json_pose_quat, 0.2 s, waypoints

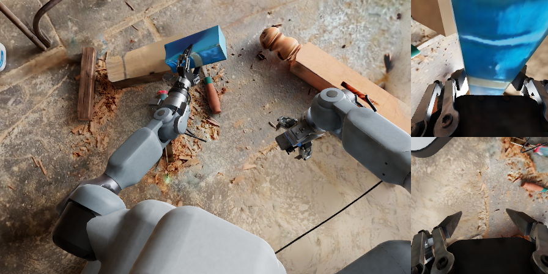R 398 -111 262, -17 10 -98, 54 84 0, 99. L 575 285 193, 95 12 -28, 19 48 85, 79. Camera 110 29 1431, 17 8 -98, 42 -91 0
{"right": {"position": [0.398, -0.111, 0.262], "rotation": [0.095, -0.283, -0.954, -0.026], "gripper": 0.099}, "left": {"position": [0.575, 0.285, 0.193], "rotation": [0.491, 0.375, 0.707, 0.344], "gripper": 0.079}}

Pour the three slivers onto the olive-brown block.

{"right": {"rotation": [0.094, -0.283, -0.954, -0.027], "gripper": 0.100}, "left": {"position": [0.573, 0.284, 0.194], "rotation": [0.499, 0.373, 0.706, 0.338], "gripper": 0.055}}
